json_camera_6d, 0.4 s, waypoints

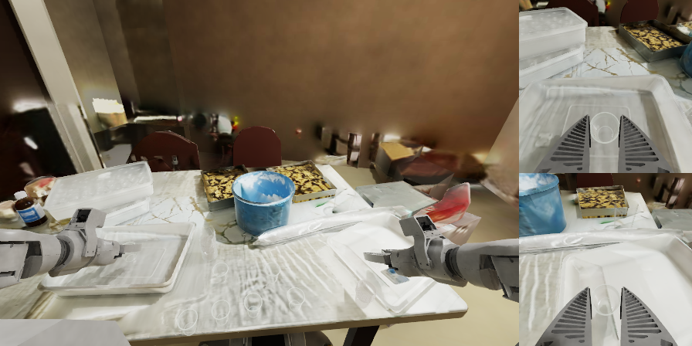R 351 245 627, -13 31 94, 98 -9 16, 52. L -401 229 641, 0 30 95, 100 -2 0, 51. Base. Camera 586, 0 -89 -46
{"right": {"position": [0.351, 0.245, 0.627], "rotation": [-0.132, -0.947, 0.294, 0.983, -0.087, 0.161], "gripper": 0.052}, "left": {"position": [-0.401, 0.229, 0.641], "rotation": [-0.016, -0.953, 0.302, 1.000, -0.016, 0.002], "gripper": 0.051}, "base": [0.000, 0.000, 0.000]}

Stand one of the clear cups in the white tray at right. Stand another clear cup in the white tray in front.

{"right": {"position": [0.361, 0.269, 0.636], "rotation": [-0.132, -0.947, 0.294, 0.983, -0.087, 0.161], "gripper": 0.047}, "left": {"position": [-0.430, 0.260, 0.659], "rotation": [-0.066, -0.951, 0.302, 0.996, -0.047, 0.071], "gripper": 0.046}, "base": [-0.001, 0.000, 0.000]}
